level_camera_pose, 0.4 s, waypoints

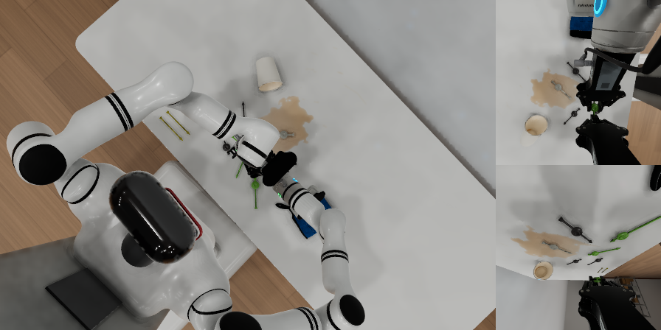R 0 1235 115, -59 54 60, -71 1 -70, 21. L -25 1234 141, -13 98 13, -71 0 -70, 2. Camera 1321, 0 100 7, 100 0 0
R500809279441554560429501430021 L494808285487598513429500430002

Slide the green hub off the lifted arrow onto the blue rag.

R510808268441554560429501430012 L493808285487598513429500429000
